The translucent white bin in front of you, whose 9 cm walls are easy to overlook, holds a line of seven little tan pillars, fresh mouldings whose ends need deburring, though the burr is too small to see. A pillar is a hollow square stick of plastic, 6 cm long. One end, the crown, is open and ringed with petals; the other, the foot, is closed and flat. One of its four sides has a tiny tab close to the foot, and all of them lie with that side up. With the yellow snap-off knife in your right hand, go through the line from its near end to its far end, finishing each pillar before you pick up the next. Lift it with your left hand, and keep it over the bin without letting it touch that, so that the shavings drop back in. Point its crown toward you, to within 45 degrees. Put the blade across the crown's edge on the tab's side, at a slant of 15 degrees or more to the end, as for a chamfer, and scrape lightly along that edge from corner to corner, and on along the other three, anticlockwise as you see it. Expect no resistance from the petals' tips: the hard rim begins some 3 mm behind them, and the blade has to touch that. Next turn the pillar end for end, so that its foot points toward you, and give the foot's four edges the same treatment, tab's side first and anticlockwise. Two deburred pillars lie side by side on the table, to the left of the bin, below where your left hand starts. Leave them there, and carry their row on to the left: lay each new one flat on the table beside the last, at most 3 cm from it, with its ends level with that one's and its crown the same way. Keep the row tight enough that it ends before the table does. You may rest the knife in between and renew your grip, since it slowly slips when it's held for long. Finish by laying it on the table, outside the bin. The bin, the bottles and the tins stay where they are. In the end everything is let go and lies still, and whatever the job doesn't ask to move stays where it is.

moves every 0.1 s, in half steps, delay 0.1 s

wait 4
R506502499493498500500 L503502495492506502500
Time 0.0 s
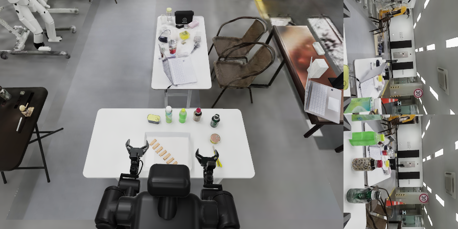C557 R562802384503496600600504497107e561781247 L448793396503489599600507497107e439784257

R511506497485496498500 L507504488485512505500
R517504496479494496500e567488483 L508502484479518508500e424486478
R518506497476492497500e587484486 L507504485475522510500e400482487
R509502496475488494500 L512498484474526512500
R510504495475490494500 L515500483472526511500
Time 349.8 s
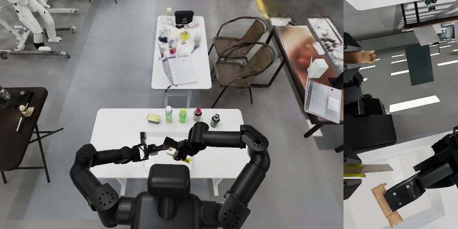C557 R510787360468594512529498596023e596698336 L501781374596479516482403481019e395736327

R495500492
R495500492
R497500493
R498500496
hold
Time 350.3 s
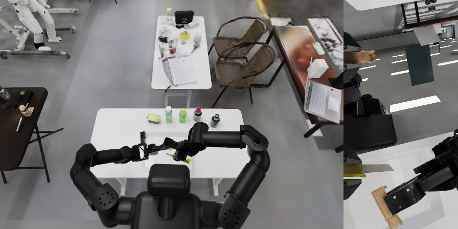C557 R510787359468594512528498596023e597698335 L501781374596479516482403481019e395736328

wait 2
R500502504499498506490
R500502512497498512490
R507502516494500517490
R507500516495500520490
R508502514497502512490
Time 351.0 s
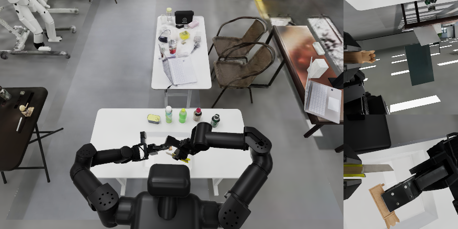C557 R509786361457590508525504597023e600700333 L501781374596479516482403481019e395736328

R508502510496502510490
R504500512497500512490
R507502511497502508490
R509504508
R508504510
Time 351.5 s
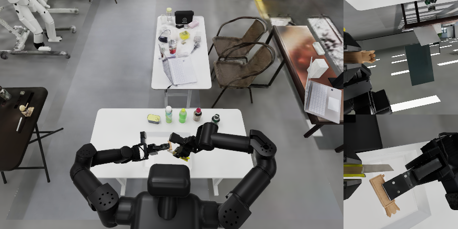C557 R510786363451587506525507597023e605703330 L501781374596479516482403481019e395736328

R506502509
R504502505
R503502502
R503502502
R503502502
R503502502
R503502502
R503502502
R503502502
R502502504
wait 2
R501498498
R500494496
R498496492
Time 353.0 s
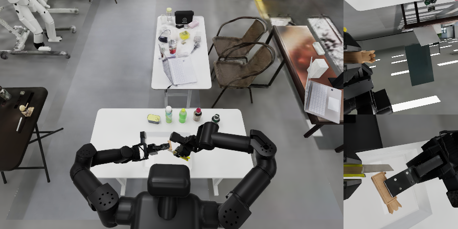C557 R511786364451587506526508596023e605703330 L501781374596479516482403481019e395736328

R495496490
R495502490
R495508492
R495506497
R497502501
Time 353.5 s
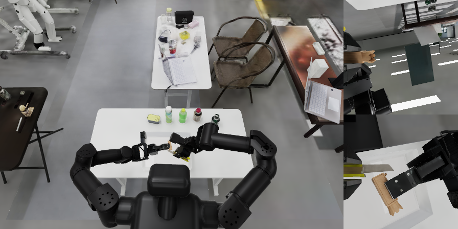C557 R510787363451587507526507596023e605703330 L501781374596479516482403481019e395736328

R497498505
R497498508
R499498506
R499498506
R500498504
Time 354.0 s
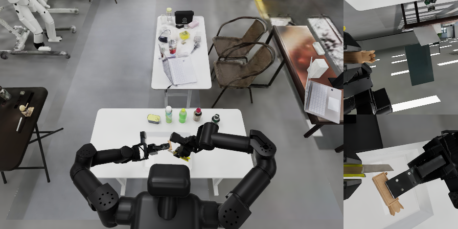C557 R510787364451587506526508596023e605703331 L501781374596479516482403481019e395736328

R500498504
R500498504
R500498504
R500498504
R498498503
R499502506
R499508506
R499512506
R500514504
R501514506
R501512506
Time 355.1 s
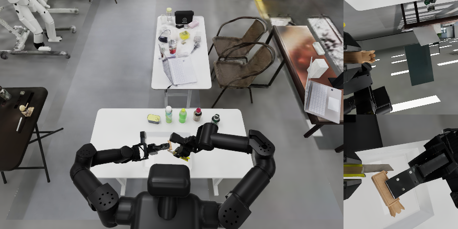C557 R510790365451587506525508596023e605705330 L501781374596479516482403481019e395736328

R500514507507498504490
R499516509511494509490
R499516502517488515490
R495516490521484520490
R493518481520482522490
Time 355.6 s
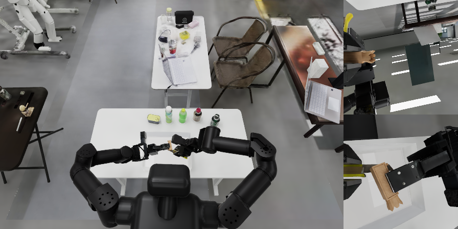C557 R509792368442580514517495598023e608709327 L501781374596479516482403481019e395736328

R495516485518482523490
R496514491518482523490
R498516492520482522490
R498516496520482522490
R498514499520482522490
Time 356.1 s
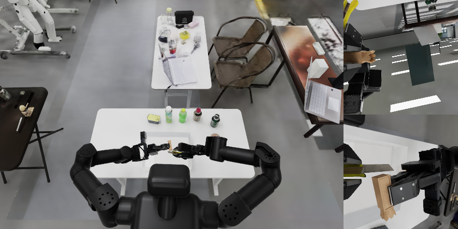C557 R508794369424562519503475597023e614717321 L501781374596479516482403481019e395736328

R497512505520484522490
R494510506520484522490
R491508506521482523490
R488504509521482523490
R491506506511490512490
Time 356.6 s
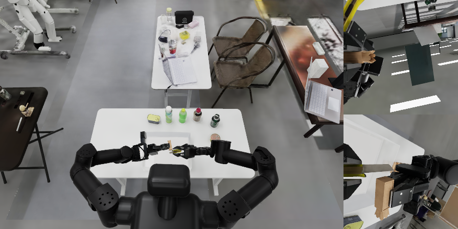C557 R507795372411542517496454589023e613725320 L501781374596479516482403481019e395736328

R491502504506492509490
R487492506510490511490
R489496507510492511490
R489496503504496505490
R492496502
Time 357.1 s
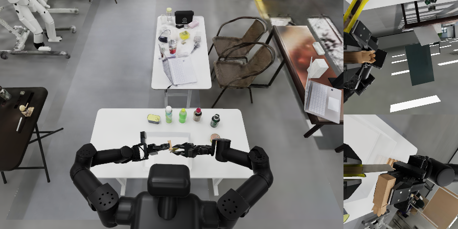C557 R506795374408535515494448585023e610730322 L501781374596479516482403481019e395736328

R490492501
R489490503
R490492501
R491492499
R491494499
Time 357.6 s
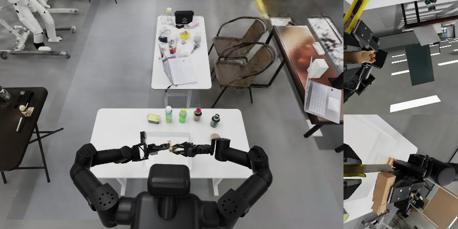C557 R505795375408535515494448585023e609730323 L501781374596479516482403481019e395736328

R492494497
R494494499
R494494499
R494494499
R496494500
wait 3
R504496500
R509496501502500497490
R514498504
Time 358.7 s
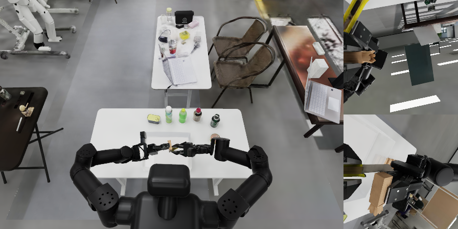C557 R505794374408535514493448585023e609729323 L501781374596479516482403481019e395736328

R518500504
R520502505
R520502505
R522502507498500492490
R526502507498500485490
